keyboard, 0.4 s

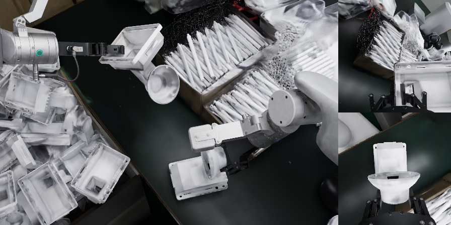R 121 734 238, -36 93 -3, -23 -6 97, 47. L -111 604 432, 79 51 34, 61 -66 -44, 10. Camera 882, 0 90 43, 100 0 0

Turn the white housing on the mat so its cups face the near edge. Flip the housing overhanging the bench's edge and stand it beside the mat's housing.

R> a4 w8 q16 x45 L> d40 r13 w11 k1 q2 l16 x10
